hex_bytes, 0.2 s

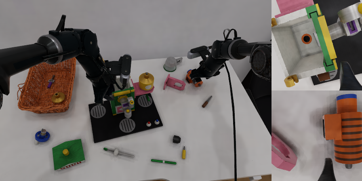R 280 634 546, -3 96 27, 93 -7 36, 54. L -81 509 374, 22 97 9, -6 11 -99, 25. Camera 695, 0 80 60, 100 0 0

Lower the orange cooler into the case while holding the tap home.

8037F587C7F87E5801764800800800800800800BEF
